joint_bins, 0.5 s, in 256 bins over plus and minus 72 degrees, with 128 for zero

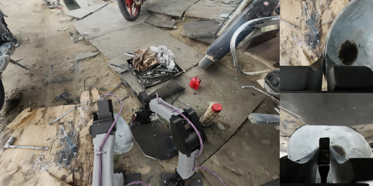R joints 27 109 78 -52 -21 99, 295 93 41, -7 37 -93, -95 -31 -6, 24. L joints 9 59 55 -50 -28 13, 218 284 158, 44 55 -71, 23 -83 -51, 4. Camera -53 64 763, 64 -2 -77, -2 -100 1

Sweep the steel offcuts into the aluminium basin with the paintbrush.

113 108 106 129 128 132 0 130 127 128 128 129 129 0
